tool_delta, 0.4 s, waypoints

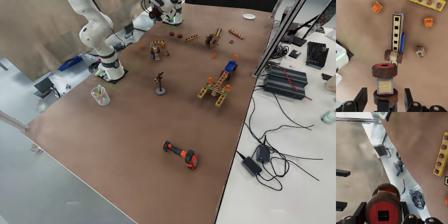R -107 450 1227, -39 51 76, 13 85 -50, 52. L -119 409 1305, -3 83 -55, 91 25 32, 55. Camera 765, -1 83 56, 100 2 0

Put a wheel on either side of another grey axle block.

R500500500500500500460 L494496521501498500499
